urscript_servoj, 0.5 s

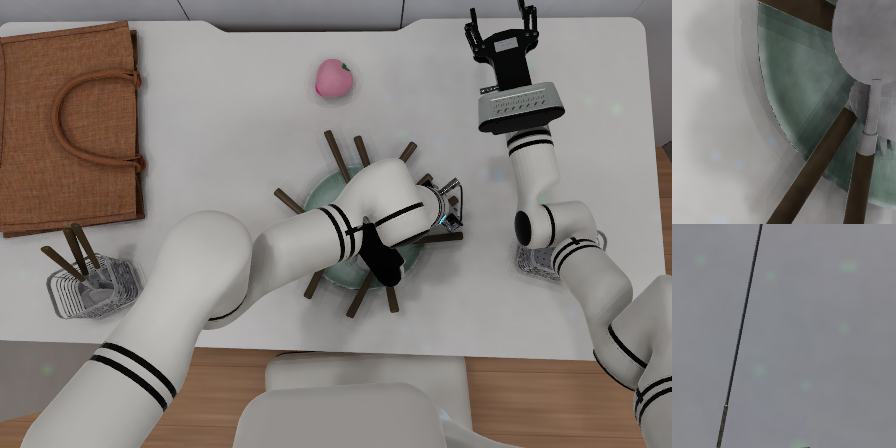R joints 40 116 -124 -22 59 -43 -18, 600 -203 180, 99 12 -5, 13 -96 24, 62. L joints -86 -128 145 33 -68 -44 168, 347 -138 32, 22 -31 -93, 83 56 1, 26. Camera 158 -9 889, 18 6 -98, -1 -100 -6
servoj([0.6951, 2.0330, -2.1598, -0.3927, 1.0290, -0.7430, -0.3189]) # right
rq_move(0) # right
servoj([-1.4956, -2.2333, 2.5262, 0.5716, -1.1878, -0.7633, 2.9351]) # left
rq_move(148) # left

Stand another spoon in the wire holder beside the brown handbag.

servoj([-1.5112, -2.2532, 2.5048, 0.5179, -1.2165, -0.7602, 2.9813]) # left
rq_move(255) # left
